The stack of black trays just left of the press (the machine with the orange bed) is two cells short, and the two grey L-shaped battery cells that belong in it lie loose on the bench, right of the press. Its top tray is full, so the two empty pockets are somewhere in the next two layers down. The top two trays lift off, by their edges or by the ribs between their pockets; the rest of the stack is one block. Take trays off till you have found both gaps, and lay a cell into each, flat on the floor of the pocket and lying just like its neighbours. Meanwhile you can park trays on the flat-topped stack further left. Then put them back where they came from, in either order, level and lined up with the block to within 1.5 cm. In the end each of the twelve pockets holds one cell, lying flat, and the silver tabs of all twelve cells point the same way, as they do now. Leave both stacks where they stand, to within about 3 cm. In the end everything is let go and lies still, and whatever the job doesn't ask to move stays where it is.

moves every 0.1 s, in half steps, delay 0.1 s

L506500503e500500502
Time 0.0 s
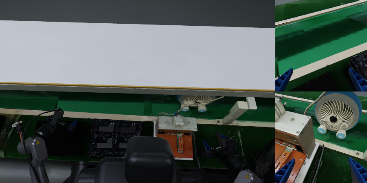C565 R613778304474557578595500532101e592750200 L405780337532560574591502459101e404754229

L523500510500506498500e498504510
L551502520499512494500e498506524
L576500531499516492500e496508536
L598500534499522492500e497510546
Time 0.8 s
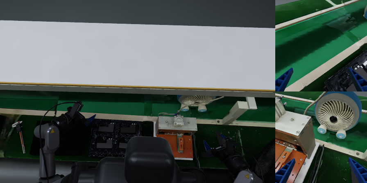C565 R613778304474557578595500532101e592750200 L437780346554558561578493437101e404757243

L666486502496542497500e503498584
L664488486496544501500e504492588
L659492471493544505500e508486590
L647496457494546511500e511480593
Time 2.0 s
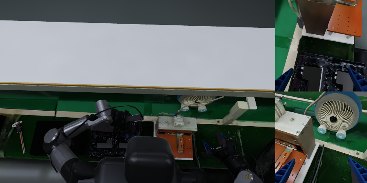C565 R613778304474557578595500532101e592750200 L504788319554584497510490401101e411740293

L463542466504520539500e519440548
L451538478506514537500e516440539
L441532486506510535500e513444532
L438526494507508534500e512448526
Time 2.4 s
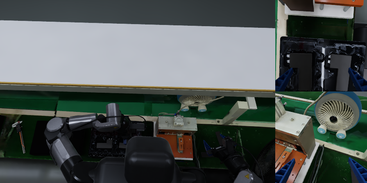C565 R613778304474557578595500532101e592750200 L496796313529596494500494400101e414728302

L439520500507506530500e511452522
L441514505506504527500e510456516
L446510506506502523500e508462513
L456506507505502517500e505470509
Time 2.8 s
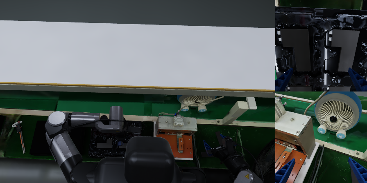C565 R613778304474557578595500532101e592750200 L483800312508600498498498400101e417719306

L469504505504502513500e503478505
L481502503503500509500e503488505
L492500501e502496502
hold
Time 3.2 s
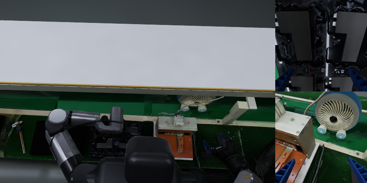C565 R613778304474557578595500532101e592750200 L478801313500600500498500400101e417715308

hold
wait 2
L502504500500502500460
L502508498500502500460
L500508498500502500460
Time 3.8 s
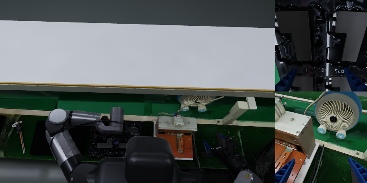C565 R613778304474557578595500532101e592750200 L478801313500600500496500400077e418715308

L500510498498502500462e507472507
L500512498498502500475e511466510
L495508503502502502491
L498508500
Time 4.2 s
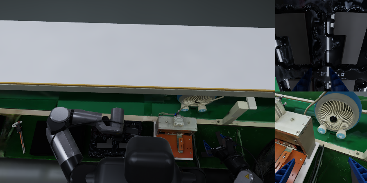C565 R613778304474557578595500532101e592750200 L478803313500600500495500400030e419712309

L500508498
L500508498500502500500e507484505
L500510498e507482505
L500508502
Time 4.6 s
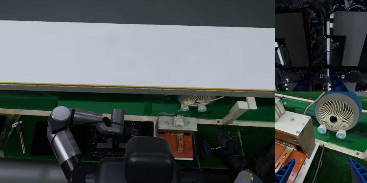C565 R613778304474557578595500532101e592750200 L478805312500600500493500400030e420711310

L500510502
L500510502
L498512500
L498512498
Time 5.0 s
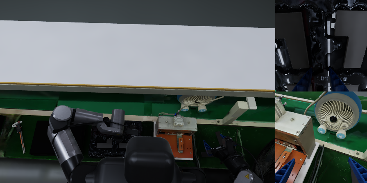C565 R613778304474557578595500532101e592750200 L478806313500600500493500400030e421710310

L500512498e506492503
L500512500e506492503
L498504502
L500500500
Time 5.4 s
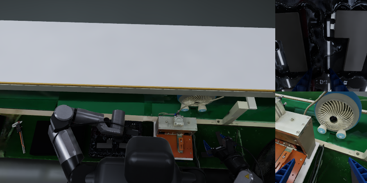C565 R613778304474557578595500532101e592750200 L478808312500600500493500400030e422710311

hold
L500498500
L500500498
L498500498
hold
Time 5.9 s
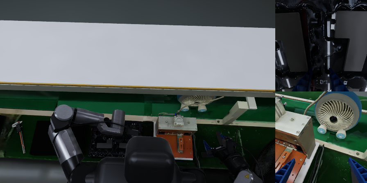C565 R613778304474557578595500532101e592750200 L479808312500600500493500400030e422710311

hold
hold
L498500500500500500470
L500500500500500500470
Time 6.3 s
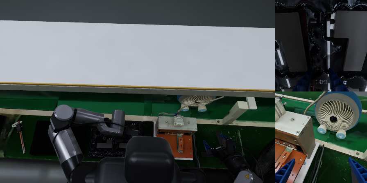C565 R613778304474557578595500532101e592750200 L478808312500600500493500400024e422710311

L500500500500500500484
L500500500500500500484
L500500500500500500484
L489476502
L479450505
L449434514
